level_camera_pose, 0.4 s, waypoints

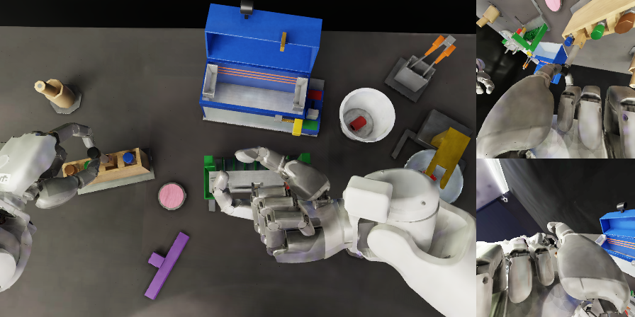R -10 539 79, -71 -40 57, 65 -9 75, 21, tips -51 -72 198, -47 -99 197, -29 -70 100, -9 -76 95, 9 -85 85. L -231 689 124, 53 82 24, -35 -5 94, 17, tips -43 84 192, -41 107 191, -23 78 97, -4 79 91, 17 85 83. Camera 866, -1 99 16, 100 1 0
R498635270429460557565491575021t500500500i500500500m500500500r500500500l500500500 L442672281553582524465495594017t500500500i500500500m500500500r500500500l500500500

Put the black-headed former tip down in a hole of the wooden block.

R498635270429460557565491575023i500501500 L442680281554581525465494594000
